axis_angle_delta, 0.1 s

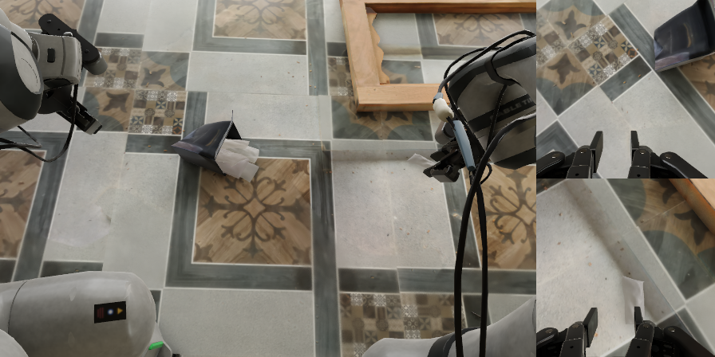R 480 -312 43, 8 29 -95, 94 -35 -2, 43. L 350 370 202, 18 -10 -98, -50 -87 0, 33. Camera 3 -2 862, 41 5 -91, 18 -98 3

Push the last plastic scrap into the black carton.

right position: 1.7 -0.5 -1.8; rotation: -0.14 -0.99 -0.07 1.2; gripper: 4.3
left position: 0.0 0.0 0.0; gripper: 3.2
